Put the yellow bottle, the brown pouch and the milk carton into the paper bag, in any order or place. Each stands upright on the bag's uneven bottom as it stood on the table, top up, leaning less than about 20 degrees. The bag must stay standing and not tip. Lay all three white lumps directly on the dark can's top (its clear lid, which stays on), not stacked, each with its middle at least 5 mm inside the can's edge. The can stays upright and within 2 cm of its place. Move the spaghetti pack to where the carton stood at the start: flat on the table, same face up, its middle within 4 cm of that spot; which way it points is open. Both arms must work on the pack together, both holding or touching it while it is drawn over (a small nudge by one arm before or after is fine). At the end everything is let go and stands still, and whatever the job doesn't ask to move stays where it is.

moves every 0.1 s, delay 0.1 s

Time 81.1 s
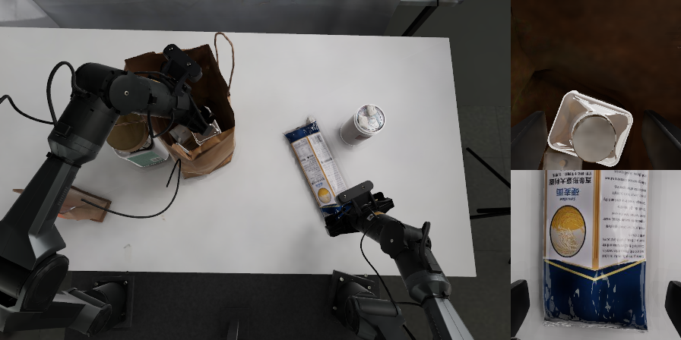C580 R564678258487596527591501540099 L479643308540589522570485431064

L501503499500504498500
L500504498500504498500
L500504498500504498500
L500504498500503498500
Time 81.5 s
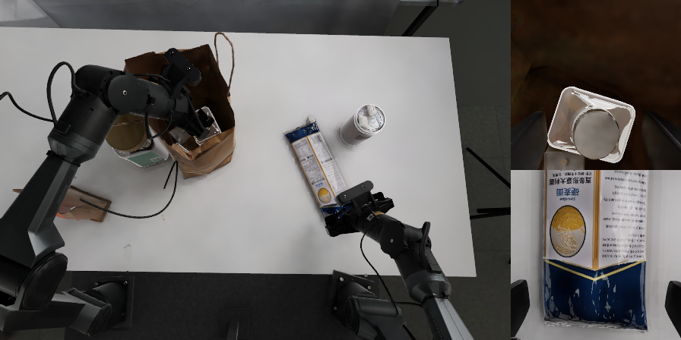C580 R564678258487596527591501540099 L478645307541589519567485427064

hold
L502498500
L503496501
L503495501
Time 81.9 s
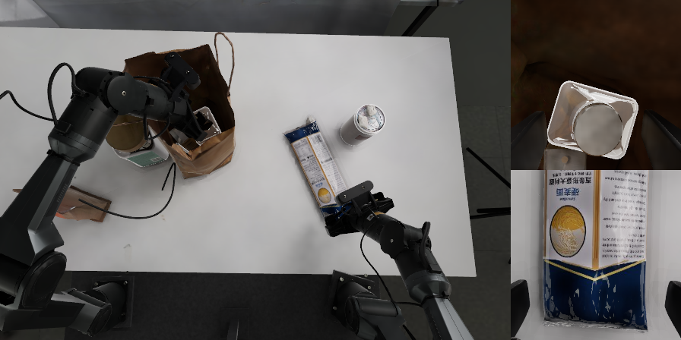C580 R564678258487596527591501540099 L478646307541589518566484427064

L503495501
L503495501
L503495501
L503495501
L503502500500500499500
L503509499499501501500
L503513498498502501500
